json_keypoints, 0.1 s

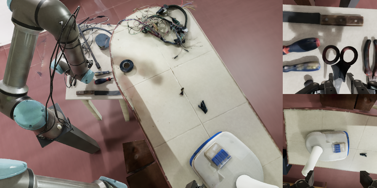R 372 -333 434, 49 -2 -87, 0 100 -2, 87. L 297 559 -218, 0 -1 -100, -89 46 0, 29. Camera 250 -163 1149, 18 27 -95, 83 -55 0
{"right": {"points": [312.3, -330.6, 537.9, 371.4, -386.8, 434.8, 371.6, -279.5, 432.3]}, "left": {"points": [296.6, 559.3, -98.4, 274.9, 570.1, -218.5, 318.4, 547.4, -218.3]}}

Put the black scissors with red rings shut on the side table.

{"right": {"points": [312.3, -330.6, 537.9, 371.4, -386.8, 434.8, 371.6, -279.4, 432.3]}, "left": {"points": [280.9, 566.2, -127.3, 271.9, 569.9, -247.3, 290.2, 561.5, -247.3]}}
